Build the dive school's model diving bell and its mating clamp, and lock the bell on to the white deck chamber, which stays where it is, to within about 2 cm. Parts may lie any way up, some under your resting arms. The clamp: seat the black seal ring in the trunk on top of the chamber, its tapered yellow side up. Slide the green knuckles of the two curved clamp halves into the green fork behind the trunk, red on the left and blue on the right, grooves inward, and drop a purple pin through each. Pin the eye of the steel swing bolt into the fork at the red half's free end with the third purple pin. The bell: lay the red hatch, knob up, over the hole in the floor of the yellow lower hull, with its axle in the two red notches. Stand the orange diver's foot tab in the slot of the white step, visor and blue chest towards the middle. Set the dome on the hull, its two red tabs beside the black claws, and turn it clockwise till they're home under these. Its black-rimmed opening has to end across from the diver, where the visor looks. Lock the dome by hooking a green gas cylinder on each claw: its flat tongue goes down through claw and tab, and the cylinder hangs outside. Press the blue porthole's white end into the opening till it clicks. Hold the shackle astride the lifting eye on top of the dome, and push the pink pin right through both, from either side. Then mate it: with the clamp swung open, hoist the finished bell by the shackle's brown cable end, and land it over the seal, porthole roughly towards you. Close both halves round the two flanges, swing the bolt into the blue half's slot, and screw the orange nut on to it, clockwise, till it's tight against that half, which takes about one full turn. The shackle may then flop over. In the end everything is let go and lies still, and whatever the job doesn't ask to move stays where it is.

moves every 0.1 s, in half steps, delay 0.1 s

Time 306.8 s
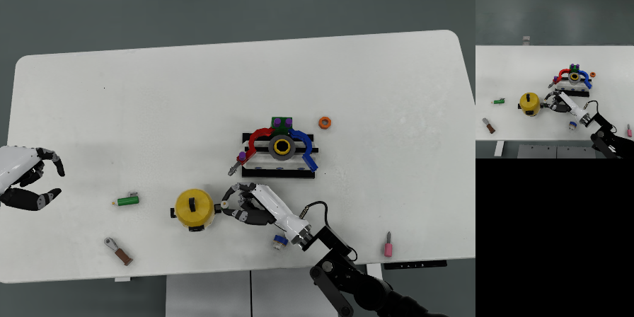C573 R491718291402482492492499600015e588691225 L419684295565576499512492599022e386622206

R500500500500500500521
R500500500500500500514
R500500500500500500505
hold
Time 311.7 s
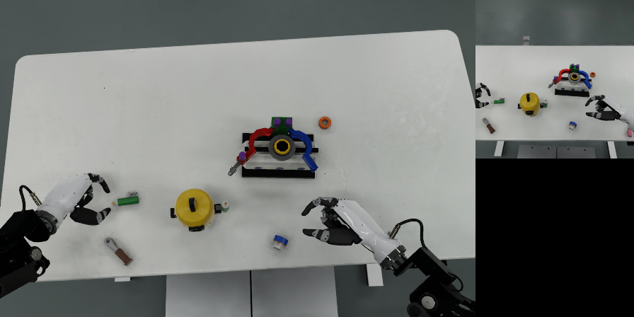C573 R533705281401513499499504600026e623659212 L427728296563577508486501599033e391629237

R524494497498502494500
R524492497498500494500
R526490500498500494500
R528490500500502494500
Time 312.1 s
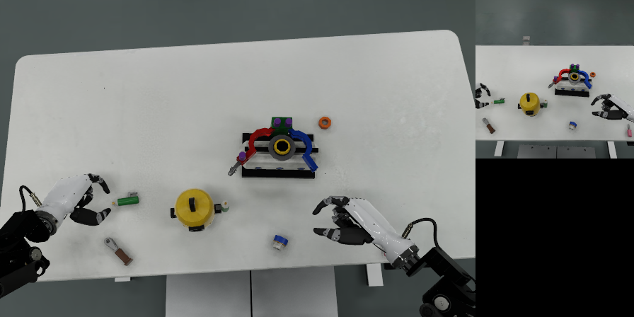C573 R538703281401516500501504600026e625654211 L427728296563577507486502599033e391629237

R526490500498502494500
R528492500498502494500
R528492500498500494500
R528490500498500494500
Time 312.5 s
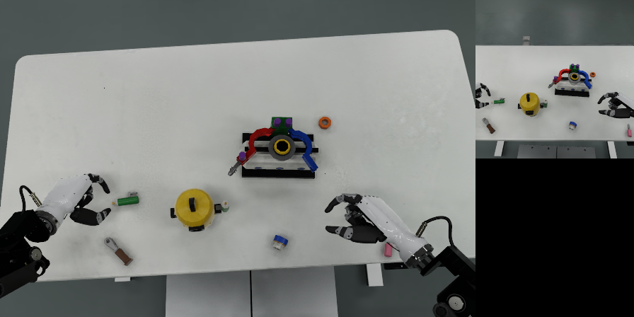C573 R543700281402520501502505600026e627647210 L427728296563577507486502599034e391629237

R524492499500500494500
R524492499498502494500
R526490500498502494500
R528490500498500492500
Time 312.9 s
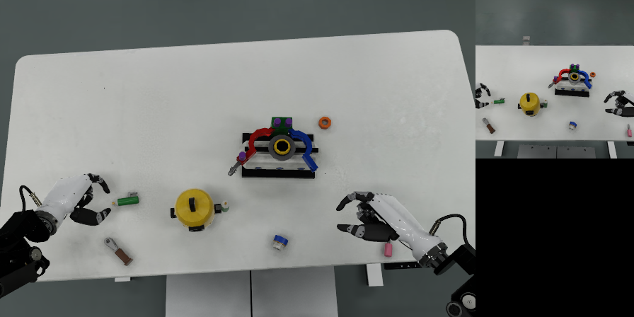C573 R548698282403523502503505600026e628641209 L427728296563577507486502599034e391629237

R526492500498500494500
R526490500498502494500
R528492500498502494500
R528490500500502494500
